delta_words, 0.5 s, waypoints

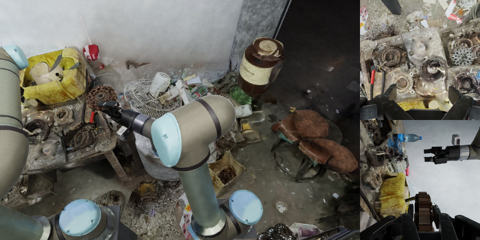R -318 721 552, -89 1 46, -1 -100 0, 35. L -688 700 562, -2 100 8, -99 0 -16, 87. Camera 1002, 0 83 56, 100 0 0

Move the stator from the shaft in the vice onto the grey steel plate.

R left 136 down 58 near 82 tipaway 1 ccw 4 tipleft 1 close 35 L open 1
